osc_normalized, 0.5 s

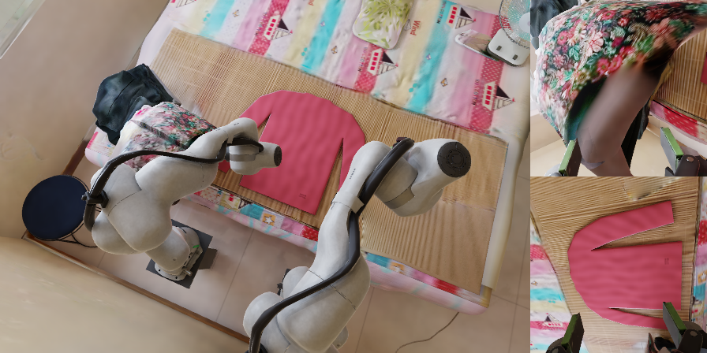R 469 -311 491, 28 10 -95, -96 6 -28, 87. L 380 291 226, -5 84 -54, 4 -53 -84, 88. Camera 70 -92 1338, 25 11 -96, 38 -92 -1

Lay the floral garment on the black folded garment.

[0.000, 0.000, 0.000, 0.000, 0.000, 0.000, -0.99, 0.011, -0.195, 0.201, -0.021, -0.002, -0.006, -1.00]
